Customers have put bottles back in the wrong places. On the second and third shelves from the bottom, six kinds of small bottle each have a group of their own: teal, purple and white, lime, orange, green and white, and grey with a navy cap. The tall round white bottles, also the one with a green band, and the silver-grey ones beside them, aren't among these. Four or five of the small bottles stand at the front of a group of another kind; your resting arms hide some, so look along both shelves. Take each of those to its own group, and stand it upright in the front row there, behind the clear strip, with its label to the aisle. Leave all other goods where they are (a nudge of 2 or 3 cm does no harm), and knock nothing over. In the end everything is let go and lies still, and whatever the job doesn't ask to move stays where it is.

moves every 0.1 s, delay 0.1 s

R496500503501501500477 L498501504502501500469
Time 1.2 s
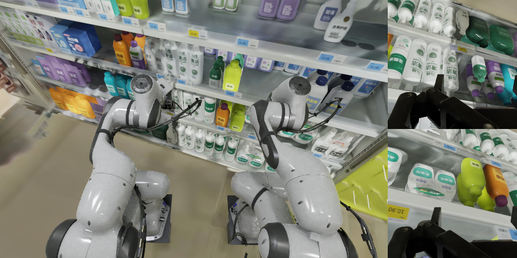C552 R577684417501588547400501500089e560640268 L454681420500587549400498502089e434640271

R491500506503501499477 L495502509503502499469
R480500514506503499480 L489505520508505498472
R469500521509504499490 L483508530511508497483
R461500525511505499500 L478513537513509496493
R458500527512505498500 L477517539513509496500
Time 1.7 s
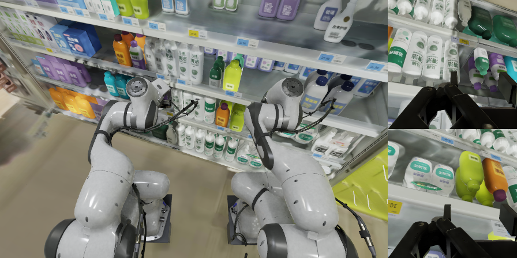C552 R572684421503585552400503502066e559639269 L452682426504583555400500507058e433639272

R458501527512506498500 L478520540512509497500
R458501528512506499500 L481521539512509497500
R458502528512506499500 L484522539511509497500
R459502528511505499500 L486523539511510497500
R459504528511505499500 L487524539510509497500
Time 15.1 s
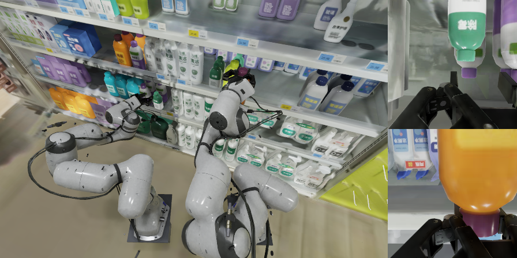C552 R551641443540509591409499540042e508661278 L420738503545534583412500547058e360681356

R516496498
R514497498
R511497499
R508497500
R505498501
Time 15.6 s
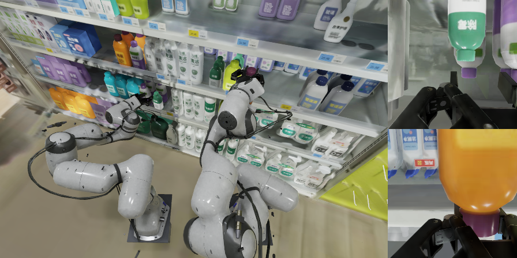C552 R558640441541509591409499541042e510658278 L420738503545534583412500547058e360681356

R504498502
R504498502
R505498501
R503498502
R501498503
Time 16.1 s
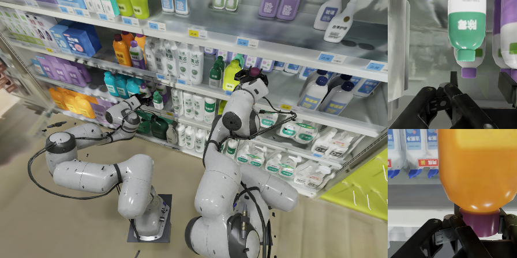C552 R562639440541509591409499541042e511657277 L420738503545534583412500547058e360681356

R498498503
R496498504
R496498504
R496498504
R496498504
R496498504
R496498504
R496498503
R497498503
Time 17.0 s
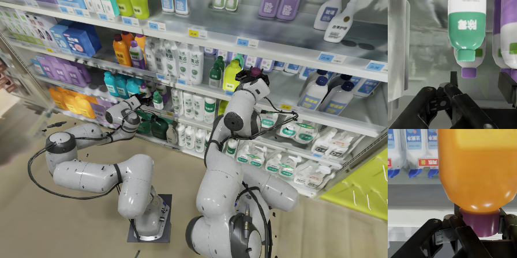C552 R562639440540509591409500541042e512656277 L420738503545534583412500547058e360681356

R498498502
R498497502
R498497502
R498497502
R498497502
R498497502
R498497501
R498497501
R499498501
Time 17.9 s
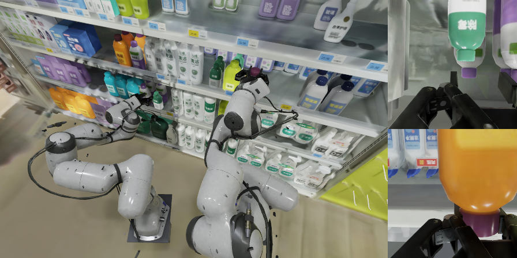C552 R562639440540509591408500540042e512655277 L420738503545534583412500547058e360681356

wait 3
R502499505
R503499509
R508500520
R513500531
R517501540
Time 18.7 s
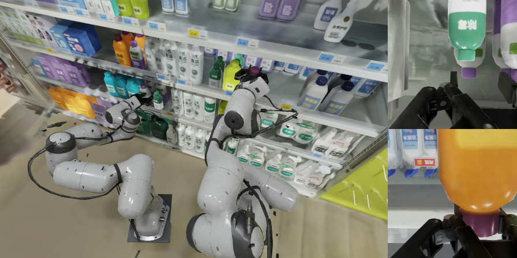C552 R562639442539509592408500539042e513652280 L420738503545534583412500547058e360681356

R519502547
R517503551
R516503552
R513503549
R510502545
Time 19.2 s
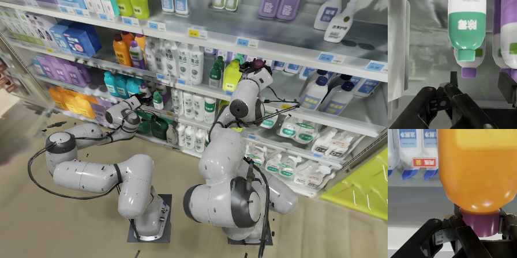C552 R569640456540509591408501540042e511639297 L420738503545534583412500547058e360681356

R506501535
R502500526
R498504517
R496509510
R495518508499499500490
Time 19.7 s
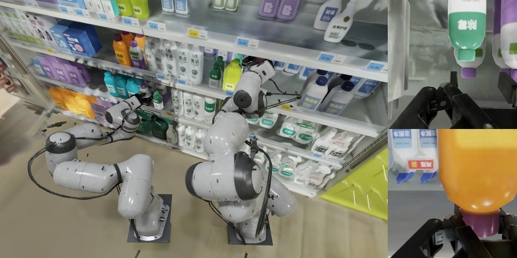C552 R573641466540510591408500540042e513632310 L420738503545534583412500547058e360681356

R496523506498500501490
R498524505
R499523503498501501490
R499521501
R499518500499501501490
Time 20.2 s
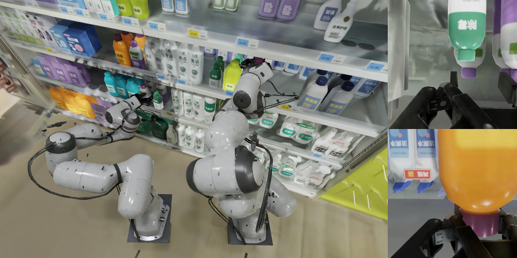C552 R572647469539514591408501539042e513630313 L420738503545534583412500547058e360681356

R499516500
R499515499
R499513499
R499513499500501502490
R499513498
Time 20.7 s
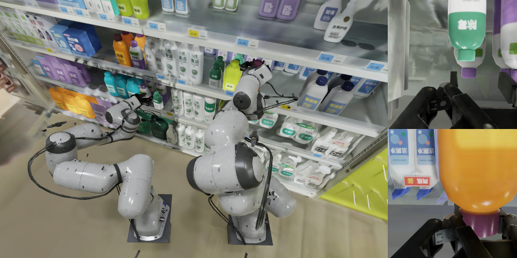C552 R572651470538515591408502539042e514630315 L420738503545534583412500547058e360681356

R498511498
R498510498
R497508497
R498506497
R498506497
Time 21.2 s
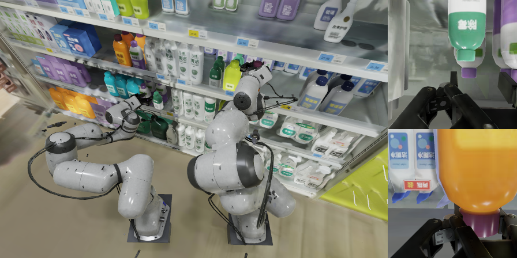C552 R573653470538517591408501538042e514629316 L420738503545534583412500547058e360681356

R498505497
R498505497
R498505497
R498505497
R498505497
R498505497
R500503496
R501500496
R501500496
R501500497
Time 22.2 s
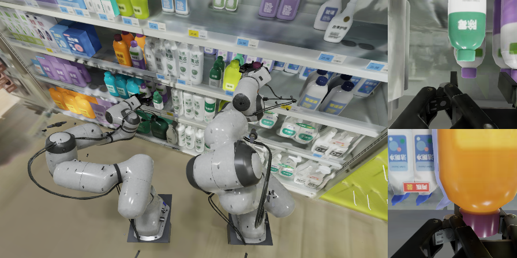C552 R572654470538516591408500538042e513630316 L420738503545534583412500547058e360681356

R501500497
R500500497
R500500497
R501500497
R501500498
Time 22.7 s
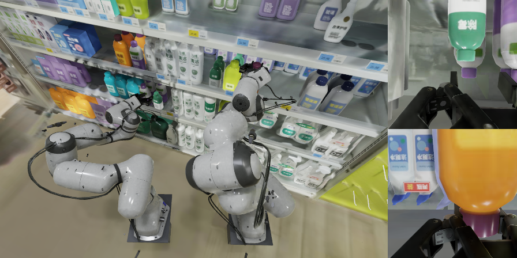C552 R572654470538516591408500539042e513630316 L420738503545534583412500547058e360681356

R501500498
R501500498
R501500498
R501500498
hold
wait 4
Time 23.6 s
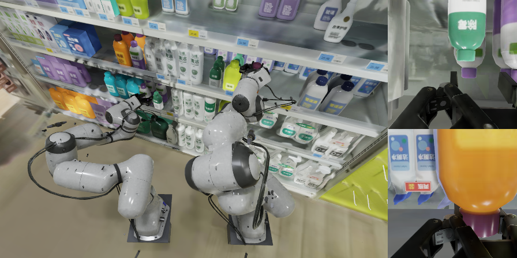C552 R572654469539515591408500539042e512631316 L420738503545534583412500547058e360681356

hold
hold
R500498501500500500530
R500497501500500500530
R500495501500500500530
R499497501499500500522
